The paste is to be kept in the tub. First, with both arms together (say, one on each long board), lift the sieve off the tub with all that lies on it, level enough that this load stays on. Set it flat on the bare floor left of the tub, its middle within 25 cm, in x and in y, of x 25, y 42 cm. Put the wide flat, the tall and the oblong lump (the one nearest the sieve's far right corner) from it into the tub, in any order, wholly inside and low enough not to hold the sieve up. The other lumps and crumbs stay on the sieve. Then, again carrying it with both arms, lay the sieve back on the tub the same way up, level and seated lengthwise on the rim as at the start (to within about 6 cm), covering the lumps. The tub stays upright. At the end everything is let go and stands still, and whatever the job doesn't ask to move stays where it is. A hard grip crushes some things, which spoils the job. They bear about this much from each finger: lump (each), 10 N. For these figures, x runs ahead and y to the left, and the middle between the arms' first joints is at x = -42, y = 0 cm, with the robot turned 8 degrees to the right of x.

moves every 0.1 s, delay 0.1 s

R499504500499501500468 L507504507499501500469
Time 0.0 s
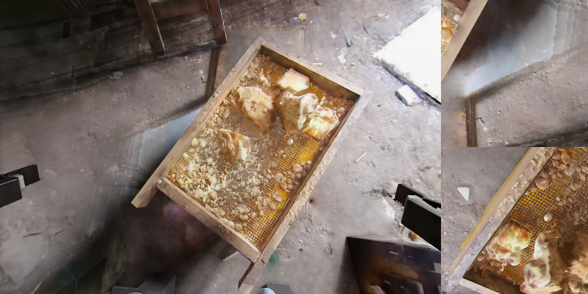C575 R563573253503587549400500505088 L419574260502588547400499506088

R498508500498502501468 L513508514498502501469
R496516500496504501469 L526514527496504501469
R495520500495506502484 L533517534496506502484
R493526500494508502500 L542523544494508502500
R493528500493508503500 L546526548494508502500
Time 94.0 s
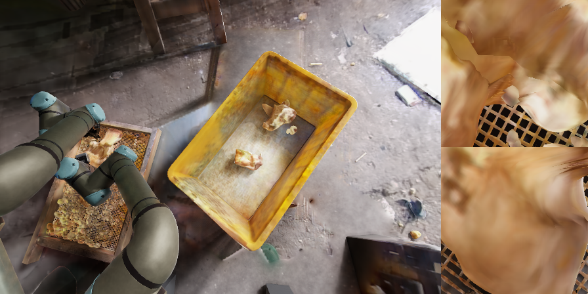C575 R344741275478597502590520540060 L329742326502599489405499470005

R498502502 L501500496
R499504502 L501500496
R499504502 L501500496
R498504503 L501500497
R498503503 L501500497
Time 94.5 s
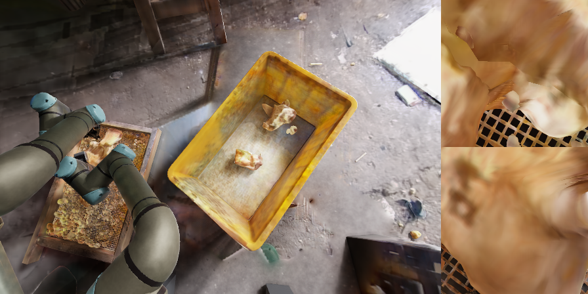C575 R343740277478597502590520540060 L329742325502599489405499470005

R498503502 L501500496
R499503502 L501500496
R499503501 L501500496
R499504501 L501500497
R499504501 L501500496
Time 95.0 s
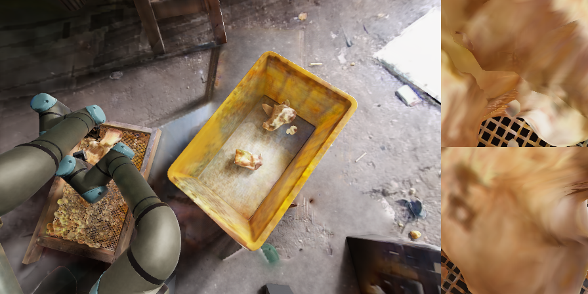C575 R342740278478597502590520540060 L329742324502599489405499470005

R499504501 L500500497
R500503501 L500500497
R501503501 L500500498
R501503501 L500500498
R501503501 L500500497
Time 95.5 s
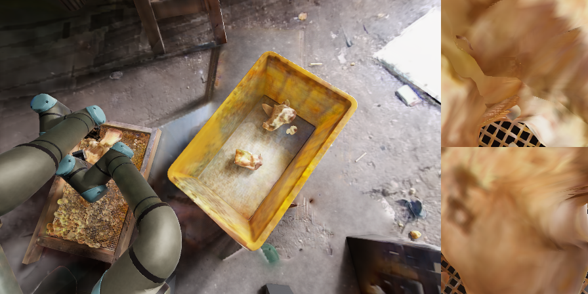C575 R341741279478597502590520540060 L330742324502599489405499470005

R501503501 L500500497
R501503500 L500500497
R501503500 L500500498
R501503500 L500500497
R500502501 L500500497
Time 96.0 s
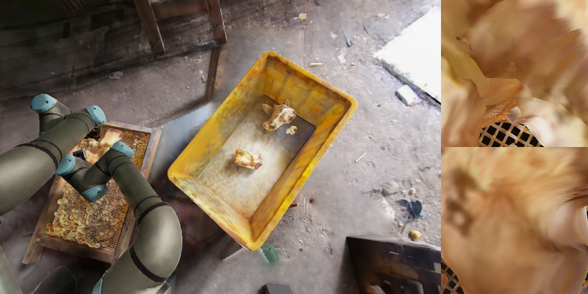C575 R341741279478597502590520540060 L330742324502599489405499470005

L500500497
L500500498
L500500498
L500500497
R500500501 L500500497
L500500497
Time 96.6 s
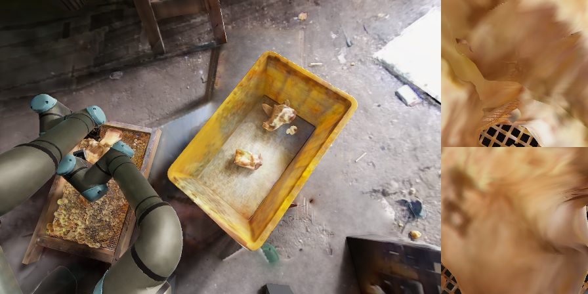C575 R341741279478598502590520540060 L330742324502599489405499470005

L500500498
L500500498
L500500498
L500500498
L500500498
L500500498
L500500498
L500500498
L500500498
L500500497
L500500497
R500500501 L500500497
L500500497
L500500497
L500500497
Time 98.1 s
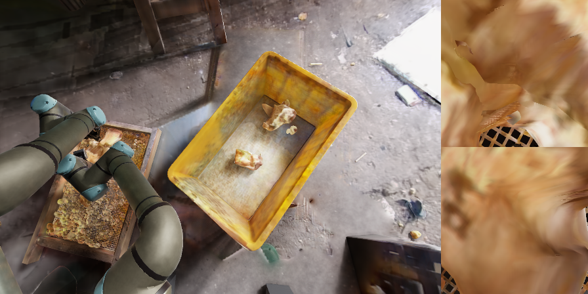C575 R341741279478598502590519540060 L330742323502599489405499470005

L500500497
L500500497
R500500501 L500500497
L500500498
L500500498
L500500497
L500500497
L500500498
L500500498
L500500498
L500500498
L500500498
L500500498
L500500498
L500500498
R500499501 L500499498
R500498501 L500499498
R500497501 L500497498
R500496501 L500496498
R500494501 L500494498
R500492502 L500494498
R499489502 L500491498
R499488502 L500490498
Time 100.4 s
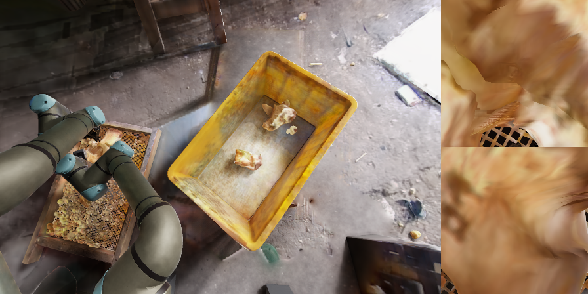C575 R341741279478598501590519540060 L330741323502599489405499470005

R499485502 L500488498
R499484502 L500488498
R499482503 L500486498
R499481503 L500485498
R499480502 L500484498
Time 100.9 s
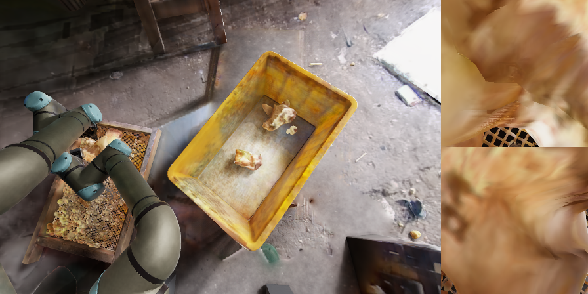C575 R341736279478598501590519540060 L330736323502599489405499470005

R499480502 L500484498
R499481502 L500485498
R499482502 L500486498
R499484502 L500488498
R499486502 L500490498
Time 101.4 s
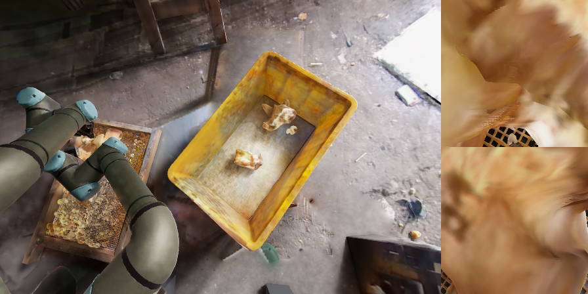C575 R341729279478598501590519540060 L330729323502599489405499470005

R499490502 L500494498
R499493502 L500497498
R499495502 L500498498
R499495502 L500499498
R499495502 L500499498
R499495502 L500499498
R499495502 L500499498
R499495502 L500499498
R499495502 L500499498
R499495502 L500499498
R499495502 L500499498
R499495502 L500499498
R500494502 L500498498
R500494502 L501497498
R501492502 L502495498
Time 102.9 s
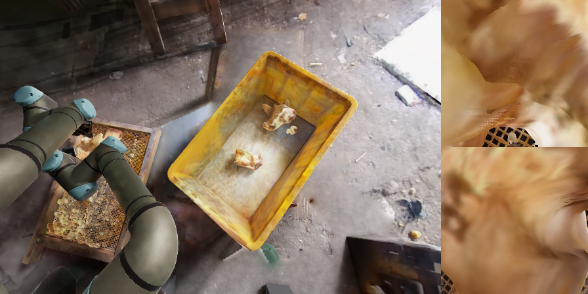C575 R341727279478598501590519540060 L330728323502599489405499470005

R501491503 L503494498
R503489502 L504492498
R503487502 L505490498
R505484502501501500500 L507487498500501500496
R506482502 L508485499500502500514
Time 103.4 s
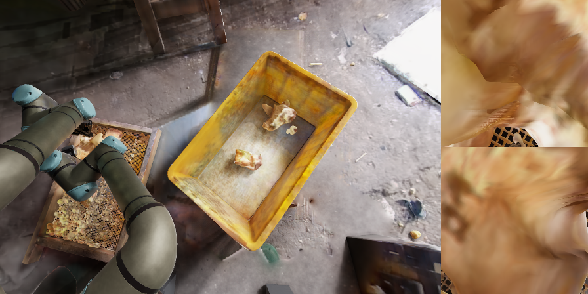C575 R343725279478598501590519540060 L332725323502599489405499470005

R508480502501502500500 L510483498
R508479502 L511483498
R509477502502502501500 L512480498499501499492
R510476503 L513479498499501499486
R511475502502502501500 L514477497499502499486
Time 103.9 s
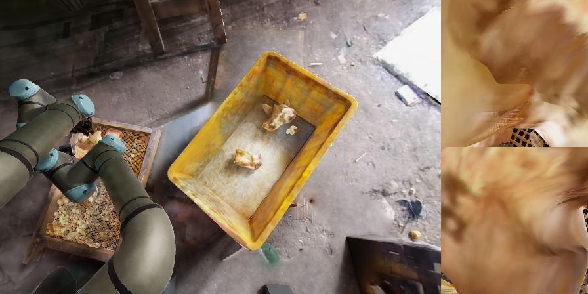C575 R347717279478598503591519538060 L337716323502599489404499472006

R511475501501502500500 L515477497
R511476501501503500500 L515478497500502500500
R511477501 L515480498
R511478502502502501500 L515480498500502500500
R512478501 L514480498
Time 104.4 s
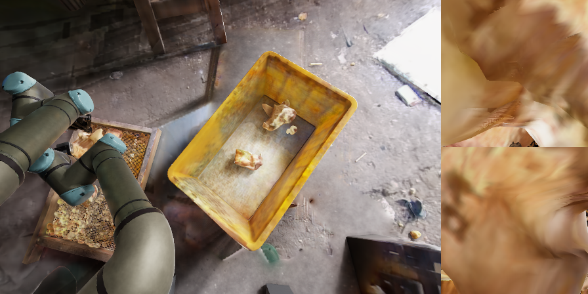C575 R352709278479598504592519536060 L343708323502599489403499474005

R512479501502502500500 L515480498500502499496
R512479501502503500500 L515481498500502500514
R512480501502503500500 L516481498500503500500
R512479501502502501500 L516481497
R513481501502502500500 L516481497500502500492
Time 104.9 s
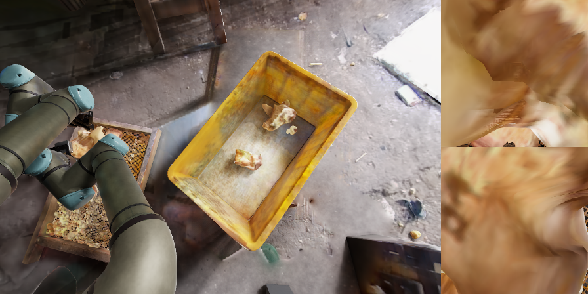C575 R358701278479597507593518533060 L350699323502599489402499478019

R514481501502503500500 L517482497501502500486
R514481501502503500500 L518482497501503499486
R513481501502503501500 L518482497
R513481501503503501500 L518482497500503500500
R514482501503503501500 L519483497
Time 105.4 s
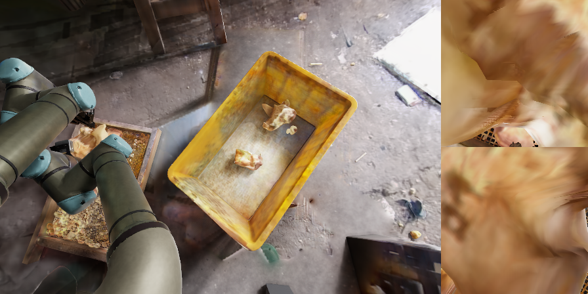C575 R364694277479597510594517530060 L358691322502599490402500481005

R514482501503503501500 L519483497500503500500
R514482501503503501500 L519483497501502500496
R513484501503503500500 L517485497501503500514
R512486501502502500500 L515488497
R510487501502502501500 L513489498500502500500
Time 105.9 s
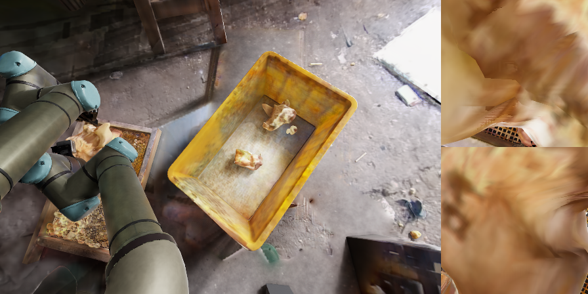C575 R370688277479597515595517527060 L366684322501600491401500485013

R507491502 L508493497500501500492
R506491502 L508493497500501500486
R507491502502502500500 L510492497500502500486
R510488501502502500500 L513489497
R507490501 L509493498
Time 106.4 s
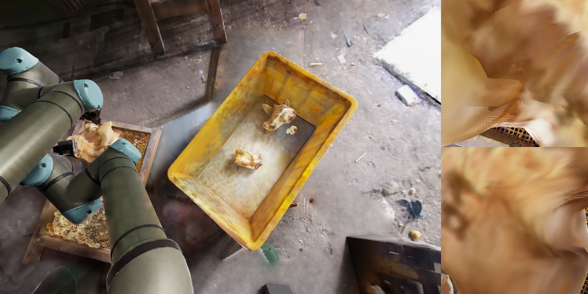C575 R373686277479596516595517525060 L370681322501600492401500487005

R507490501502501500500 L508493497501501500500
R508490501502502501500 L510492497
R510488501502503501500 L513489497501502500496
R506491501 L509493498500501500514
R506492501502501500500 L509493497500502500500
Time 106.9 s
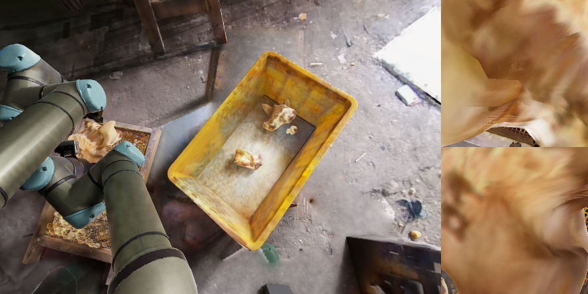C575 R377683277479596519596517523060 L375678322501600493401500489003

R507491501502501500500 L510492497
R511488501503502500500 L513489497500502500492
R507490501 L508493497500501500486
R507491501 L508493497500502500486
R507490501501502501500 L509492497
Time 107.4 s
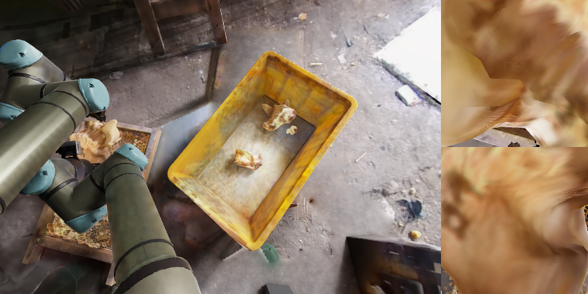C575 R380680277479595521596516521060 L379675322500600493400500492006

R510488501502502501500 L513489497501502500500
R507491501 L509493497
R507492501502501500500 L509493497
R508491501502502500500 L510492498501502500496
R510488501502503500500 L513489497501502500514
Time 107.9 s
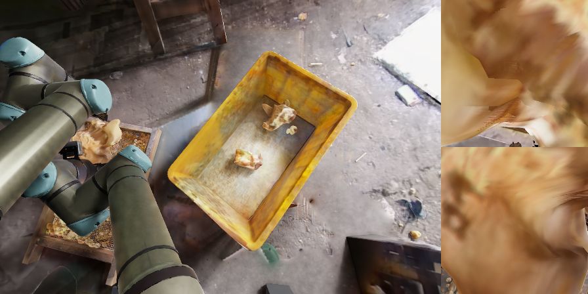C575 R384678277479595523597517519060 L384671321500600495400500494005

R507491502 L508493498
R507491501 L509493497500501500500
R509491501502501500500 L510493497500502500492
R511489501503502501500 L513490496501502500486
R507491502502502501500 L508493497501501500486
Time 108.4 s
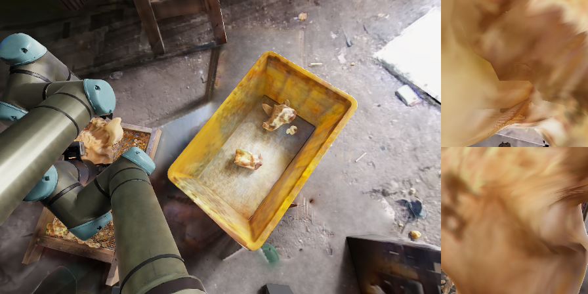C575 R387675276480595525597516517060 L389668321500600496400500497012

R507491501502502501500 L509493497
R508491501 L510493497500501500500
R511489501502502500500 L514491497501502500500
R507492501 L509494497
R508492501502502500500 L509494497
